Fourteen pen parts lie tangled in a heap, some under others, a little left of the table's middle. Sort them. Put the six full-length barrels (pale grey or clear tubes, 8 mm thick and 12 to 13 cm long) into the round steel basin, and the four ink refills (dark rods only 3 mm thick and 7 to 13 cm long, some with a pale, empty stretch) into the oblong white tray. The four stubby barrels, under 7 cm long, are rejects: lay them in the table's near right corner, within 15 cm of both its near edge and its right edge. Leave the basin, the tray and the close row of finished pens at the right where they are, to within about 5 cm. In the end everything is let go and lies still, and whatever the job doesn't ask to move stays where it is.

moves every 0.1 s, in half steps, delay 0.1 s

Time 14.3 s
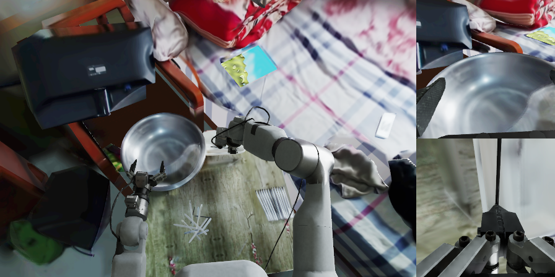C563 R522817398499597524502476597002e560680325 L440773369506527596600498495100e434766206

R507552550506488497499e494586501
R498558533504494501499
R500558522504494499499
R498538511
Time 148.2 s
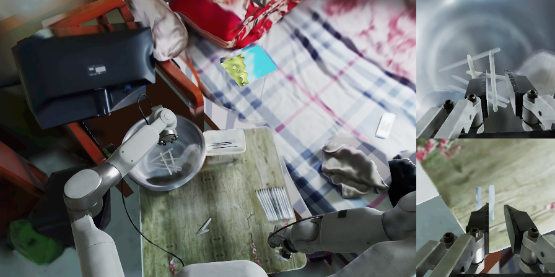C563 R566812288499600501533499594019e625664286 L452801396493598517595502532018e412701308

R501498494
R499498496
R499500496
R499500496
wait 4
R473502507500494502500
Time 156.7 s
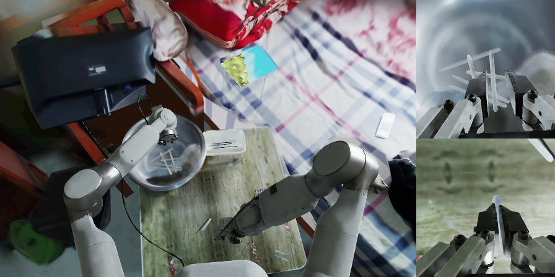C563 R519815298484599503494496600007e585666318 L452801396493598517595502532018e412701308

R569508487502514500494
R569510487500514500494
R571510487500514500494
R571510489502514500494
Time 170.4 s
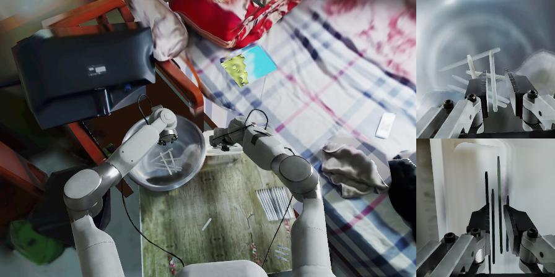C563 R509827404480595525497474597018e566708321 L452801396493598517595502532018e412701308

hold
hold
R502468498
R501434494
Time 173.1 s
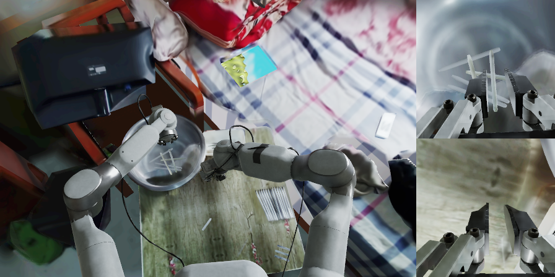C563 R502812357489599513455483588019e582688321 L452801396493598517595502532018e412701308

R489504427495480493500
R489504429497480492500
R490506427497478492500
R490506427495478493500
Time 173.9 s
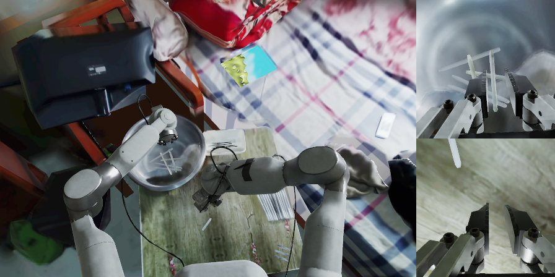C563 R498814329495600505431493572019e576685323 L452801396493598517595502532018e412701308

R495504460495488497500e478490504
R495502464497486496500
R494504454497486496500
R499502474500492498500
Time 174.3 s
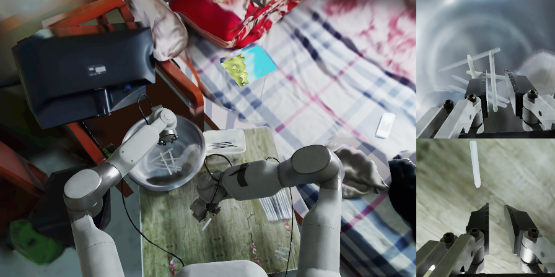C563 R497815320497600502425497566019e572684323 L452801396493598517595502532018e412701308

R500502480500496498500
R498502480500496498500
R496502476
R498502480498496498500
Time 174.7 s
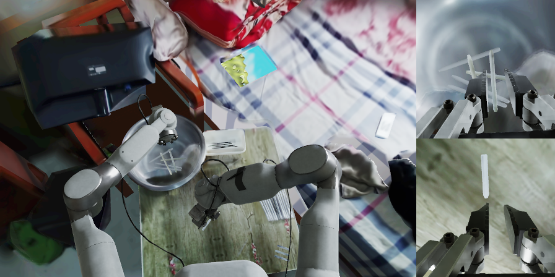C563 R497815316498600502423497564019e571684324 L452801396493598517595502532018e412701308

R499504482
R499504484498496498500
R499504482
R499502482500496500500
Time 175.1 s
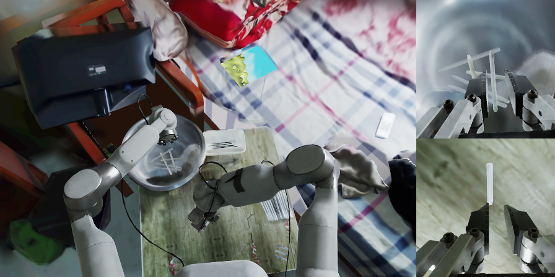C563 R496815314499600501422499562019e570684324 L452801396493598517595502532018e412701308

R500502488
R501502494
hold
hold
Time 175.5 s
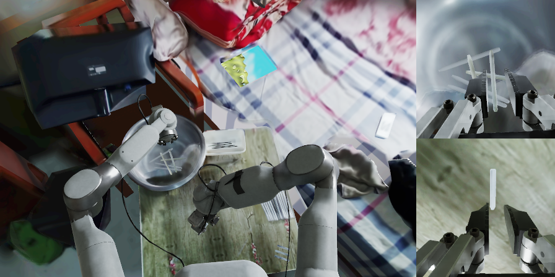C563 R496815312499600501421498561019e569686324 L452801396493598517595502532018e412701308

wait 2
R499526496
R497552492
R499564492
R499562496
R500546500
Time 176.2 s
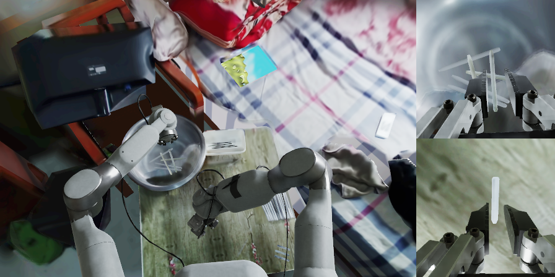C563 R496827310498600501421498561019e567693324 L452801396493598517595502532018e412701308

R502530500e503536495
R501516504e509528494
R498510502
R499504504500502500481
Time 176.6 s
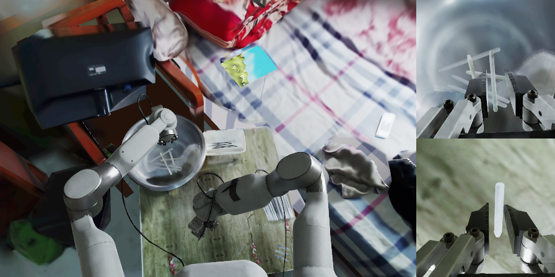C563 R496831310499600501421499561019e566697323 L452801396493598517595502532018e412701308

R499502504500500500481
R498500502500500500489
R498500502500500500493
R498500502500500500493
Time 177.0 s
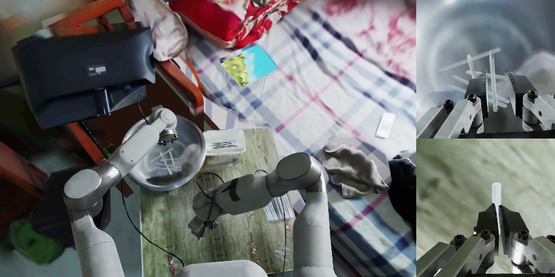C563 R496831310499600501421499561007e567696324 L452801396493598517595502532018e412701308

R498500502500502500493
R498480502
R500462502
R498436502
R498422500
R498416500e528456499
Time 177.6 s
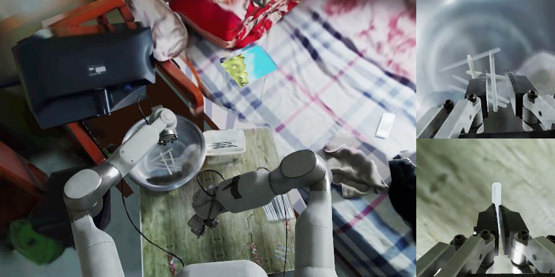C563 R496821311499600500421499562007e569691324 L452801396493598517595502532018e412701308

R498416500e528456497
R496450501
R496480501
R502498498
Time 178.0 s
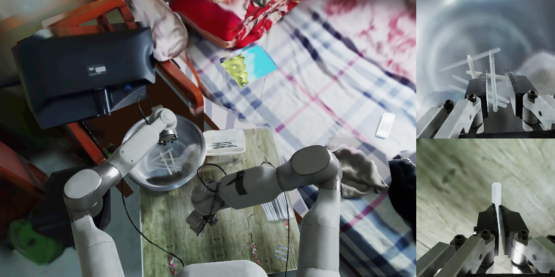C563 R495811311499600501421498561007e574685323 L452801396493598517595502532018e412701308

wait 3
R529502495500512500493
R557508487500524500493
R572512481498528500493
R571514475496528501493
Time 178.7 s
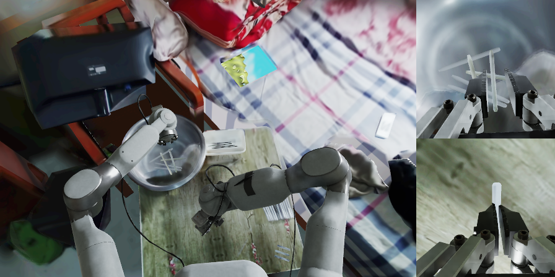C563 R504811310499600501430498572007e581685321 L452801396493598517595502532018e412701308

R571512477498528500493
R569512475498528498494e517442493
R574510484500528498493e513436494
R577510490502526498493
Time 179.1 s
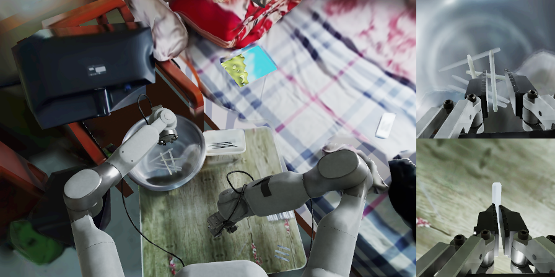C563 R519814306498600500450499586007e592680317 L452801396493598517595502532018e412701308

R578512483500528498493
R572510481500528498493e542478476
R572510483500528498493e544480474
R572510483500528500494
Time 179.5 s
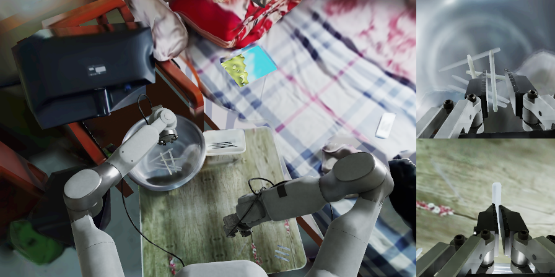C563 R532816304499600501466499594007e600676312 L452801396493598517595502532018e412701308

R572512481500530500493
R571512479498530500493e548488463
R570510481498528500493e542482464
R573510487500528498493
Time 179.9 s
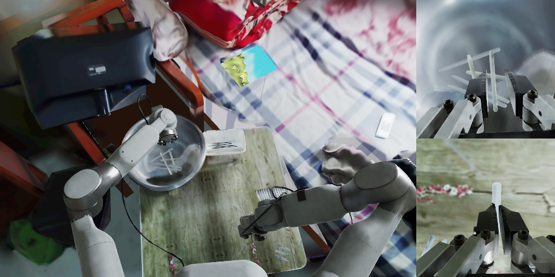C563 R546818301499600501487499599007e611675304 L452801396493598517595502532018e412701308

R572510483500530498493
R570512483500530500493
R570514483500530500493e530480464
R570514483500528500493e519476472
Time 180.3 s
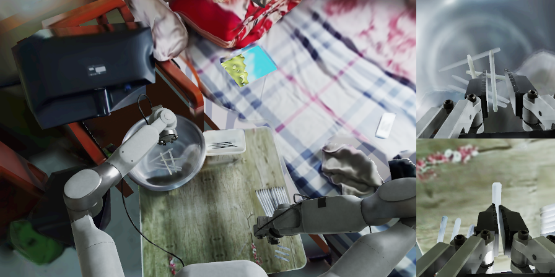C563 R561821297499600500511500599007e622674293 L452801396493598517595502532018e412701308

R575518488500528498493
R573524489500530498493
R557534491502526498493e512506486
R546542494502522500493e496510509
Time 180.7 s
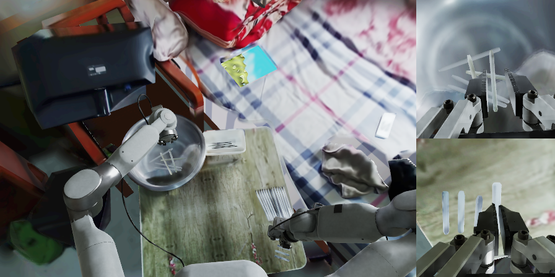C563 R571825296499600501529499596007e626673288 L452801396493598517595502532018e412701308

R529532495500510498493
R517520495
R502508502500500500514
R501504504500500500513e490496514
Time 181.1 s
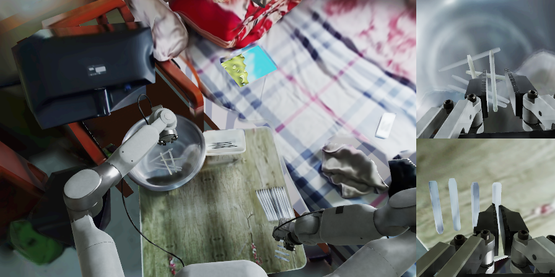C563 R575830295500600501533500594008e625674290 L452801396493598517595502532018e412701308

R500502502500500500510e490494512
hold
hold
R503500504
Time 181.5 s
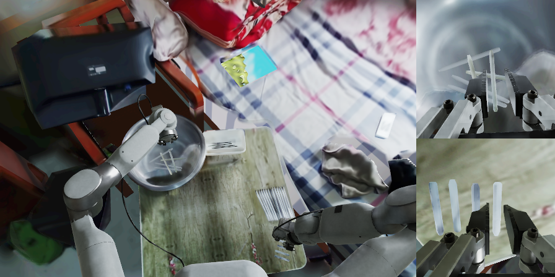C563 R575830295500600500533500594018e624673290 L452801396493598517595502532018e412701308

R501500504
R496468503
R492436503
R469410506
R453402509e477416498
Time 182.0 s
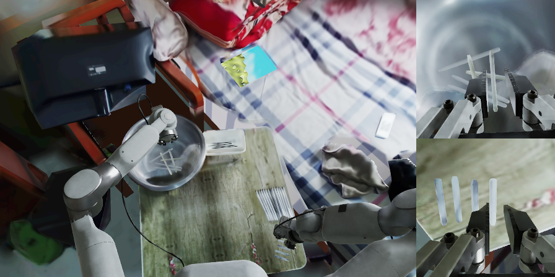C563 R572817296500600500534500594018e624665288 L452801396493598517595502532018e412701308

R463438507e474440511
R489478504
R501500494
R499500494
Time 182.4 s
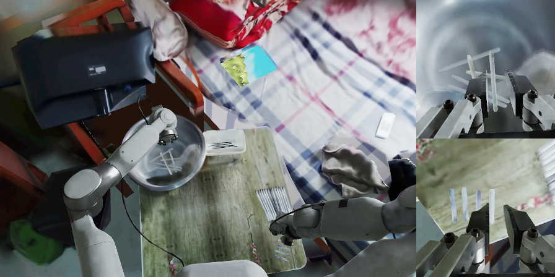C563 R569812297500600501533499594018e622659287 L452801396493598517595502532018e412701308

R499500496
R499500496
hold
hold
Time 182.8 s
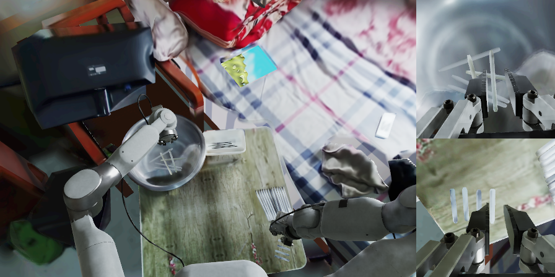C563 R569812297500600501533499594018e622659287 L452801396493598517595502532018e412701308

hold
hold
hold
hold
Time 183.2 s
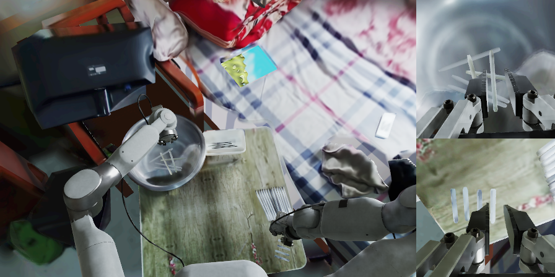C563 R569812297500600501533499594018e622659287 L452801396493598517595502532018e412701308

hold
hold
hold
hold
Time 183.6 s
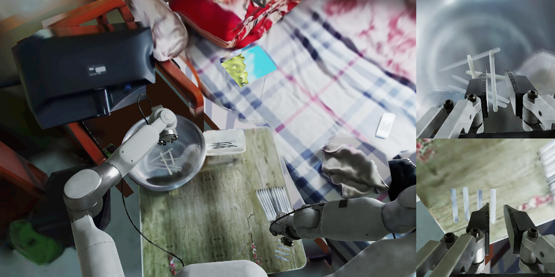C563 R569812297500600501533499594018e622659287 L452801396493598517595502532018e412701308

done
